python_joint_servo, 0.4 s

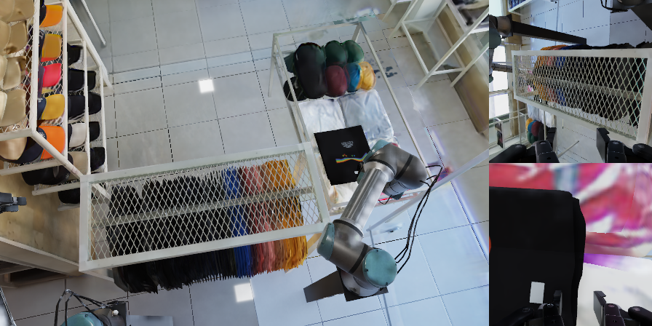R joints 45 5 71 -166 -90 -138, 530 -819 86, -1 1 -100, -100 -5 1, 39. L joints 107 -104 94 -75 -130 17, 360 550 1045, 13 -64 -76, 1 76 -64, 49. Camera -63 -19 2039, 39 -8 -92, -20 -98 0
right.servo_j([0.792, 0.092, 1.243, -2.900, -1.569, -2.401])
right.gripper.move(0.039)
left.servo_j([1.876, -1.816, 1.642, -1.313, -2.277, 0.290])
left.gripper.move(0.049)

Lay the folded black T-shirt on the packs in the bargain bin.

right.servo_j([0.794, 0.028, 1.306, -2.906, -1.574, -2.399])
right.gripper.move(0.050)
left.gripper.move(0.050)
